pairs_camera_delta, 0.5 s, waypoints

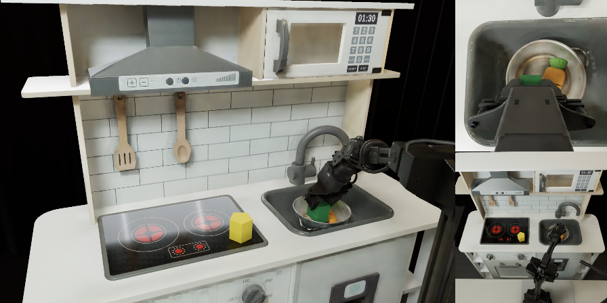R 188 103 772, -22 62 75, 93 -9 35, 26. Camera 462, 2 -93 -37

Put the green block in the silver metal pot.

position x=+0 y=+21 z=+9 rotation rx=-1.2 ry=+0.2 rz=+0.0 grip=-26
